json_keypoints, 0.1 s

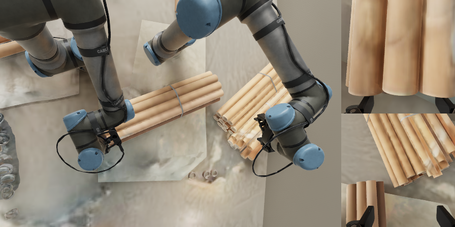R -477 -351 425, 0 -37 -93, -100 0 0, 88. L -367 262 93, 4 -20 -98, -98 -17 0, 88. Camera -180 260 1061, -18 -34 -92, -22 -90 38
{"right": {"points": [-477.3, -306.2, 537.0, -423.2, -350.3, 425.5, -530.8, -350.8, 425.4]}, "left": {"points": [-372.1, 285.4, 210.8, -420.4, 252.5, 93.0, -314.4, 271.1, 93.5]}}

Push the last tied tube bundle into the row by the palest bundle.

{"right": {"points": [-477.2, -306.4, 536.7, -423.0, -350.5, 425.2, -530.6, -350.9, 425.1]}, "left": {"points": [-372.1, 272.7, 212.6, -420.2, 239.2, 94.8, -314.3, 258.2, 95.3]}}
